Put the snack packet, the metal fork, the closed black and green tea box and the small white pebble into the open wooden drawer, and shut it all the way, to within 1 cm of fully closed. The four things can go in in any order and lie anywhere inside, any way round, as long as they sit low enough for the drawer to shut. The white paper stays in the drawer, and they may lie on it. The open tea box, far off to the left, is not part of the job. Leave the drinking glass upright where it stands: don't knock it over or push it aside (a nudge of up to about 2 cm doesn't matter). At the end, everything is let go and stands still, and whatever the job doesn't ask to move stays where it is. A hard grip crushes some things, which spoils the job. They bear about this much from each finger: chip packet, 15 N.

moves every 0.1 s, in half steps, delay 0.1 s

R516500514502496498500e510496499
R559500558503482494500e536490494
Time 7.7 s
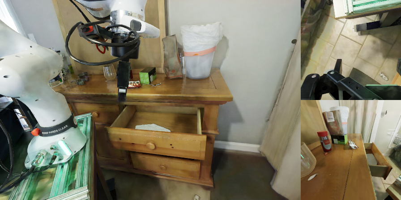C528 R474549344478595476480519596087e376446361

R617500630508462485500e574480492
R668502725516440478500e621470499
R638502690514452484500e609474504
R639510760519440486500e638476525
R599510684515458492500e605484525
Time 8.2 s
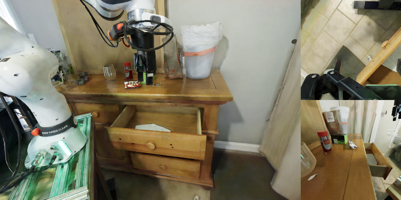C528 R492549372495597478458518589087e386444360

R597516781523442487500e628488546
R567512710517458492500e597494540
R547518813527442489500e614500566
R530514732521458494500e584504553
R495522818529444493500e597512580
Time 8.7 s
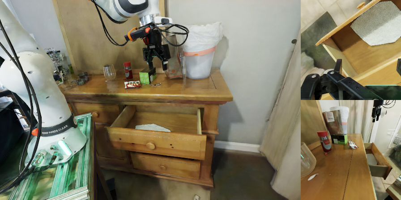C528 R504552417508599491433512573087e403442366

R493518730522460496500e571512563
R450524795530450495500e576520586
R465518709522464498500e555518564
R427520748526458499500e555524580
R410520741528460501500e547528581
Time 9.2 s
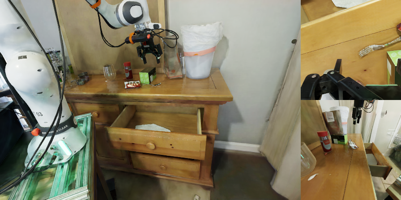C528 R496556465512599508415506552087e415444379

R416514706524466501500e536526574
R446510635516478502500e526520551
R489504566510488501500
R519496524506496499500
R523492512
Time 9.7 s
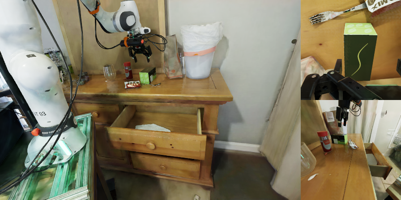C528 R481560494509598520407501538087e420447388

R517490510
R513492511
R509494509
R507498507
R502500504
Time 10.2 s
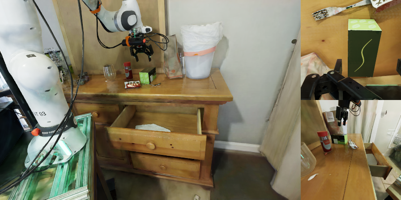C528 R483558494509597522407500537087e420447389

hold
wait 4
R500514504
R503530508500502500500
R508566515500504500500
R511596523500506500500
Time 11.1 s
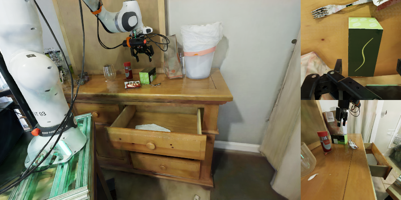C528 R484559495509597522407500537087e421448390

R513612525498506500500
R513614527498506498500
R513588523498506498500
R510562521
R508530515498504496460
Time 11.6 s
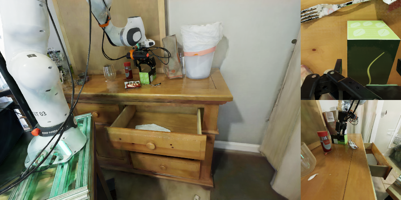C528 R485579499508597523408498538087e429454399

R507510509498504496460
R505498506498504496460
R504496502500504496460
R502498500498504496460
R502498498498504496460
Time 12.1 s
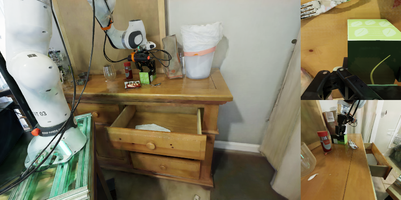C528 R486582501508597523408499539068e431456401

R500486496498502496460
R497474494
R494450487
R492430479
R489430475
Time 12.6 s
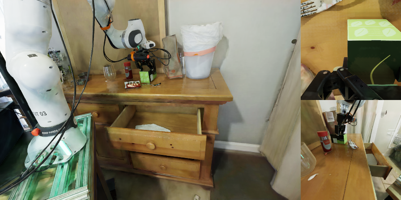C528 R487579501510597523408501539067e430456401

R485438471
R483460472
R483478472
R481490474496502504490
R481496474497502506490
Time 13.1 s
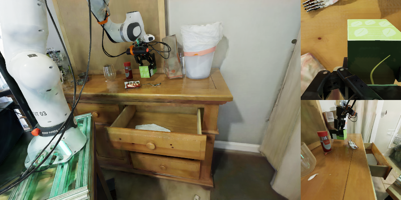C528 R488571501512596523408502540067e427453397

R481496476497502506490
R483494476496502504490
R486492479
R488492485
R493494491
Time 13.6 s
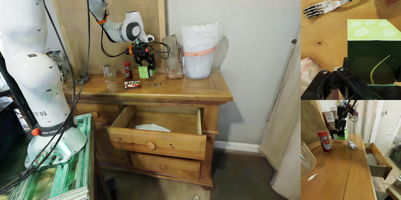C528 R486571499511597522408501540067e426452396

R496498496
hold
R500502504
R502502504
R502502504
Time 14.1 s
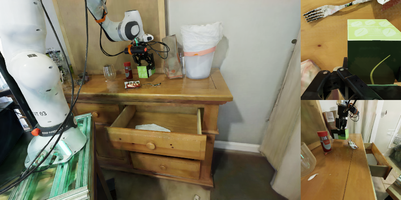C528 R485570497510597521409501541067e425451395

R502502504
R502502504
R503502506
R502502504
R502502504
R505502487498504502490
R507502469496512502490
R508500431492524505490
R509498396490536505490
R508494370489540505490
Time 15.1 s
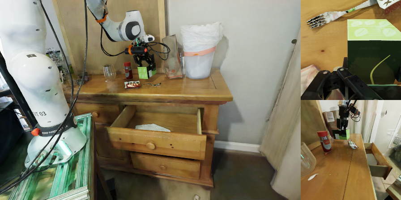C528 R486571493509598519411500546067e425451394

R506488356489540505490
R506484352489540505490
R506482352489540505490
R510484356489544507490
R513486358489546509490
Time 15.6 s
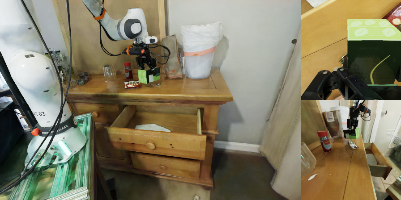C528 R490571470508599509425500566067e421447385

R521486363489552511490
R528488366489556513490
R535488383496568504490
R541490401502580498490
R542492425504590485490
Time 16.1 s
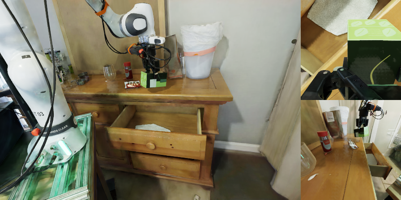C528 R496570446503600501452500588067e418444378

R544492443505594475490
R551498452504596465490
R555506454502596462490
R560524441501572470490
R565540432502546478490
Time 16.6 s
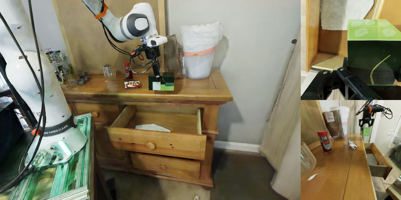C528 R506570435517599496510503600067e417444375

R568562426503524488490
R570578422503512492490
R566590420501504494490
R560596421
R552600424
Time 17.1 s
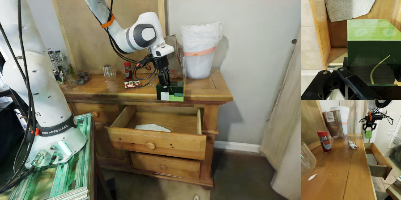C528 R516581420521597493526501597067e425446376

R548600424502496496490
R545606431502494496490
R541612437502494496490
R535630468500494496490
R530646497500494496490
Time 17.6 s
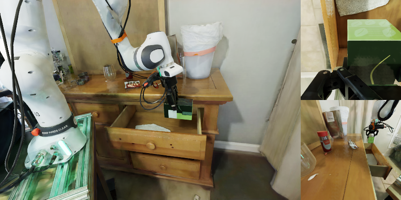C528 R523599406522597493527501596067e439453380

R528658521500494496490
R528668537500496496490
R528664539498496496490
R530656537497496494490
R531626527499496494490
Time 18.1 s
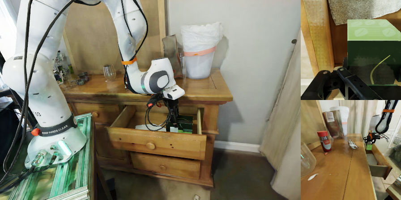C528 R524626407520598494526501597067e456469391

R530598517499498492490
R527566509499498492490
R525544505499500492490
R521524506499500492517
R519510506501500494517
